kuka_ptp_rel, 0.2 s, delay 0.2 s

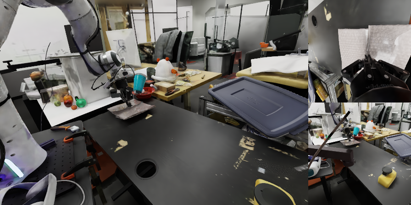R joints 29 36 7 -112 -38 128 53, 479 253 37, 3 -45 -89, -15 88 -45, 9. Camera 251 -551 421, 41 81 -42, 87 -49 -9

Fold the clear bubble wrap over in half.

PTP_REL {A1 -0.06, A2 0.04, A3 0.08, A4 0.07, A5 0.14, A6 -0.16, A7 -0.12}
GRIP(0.0)
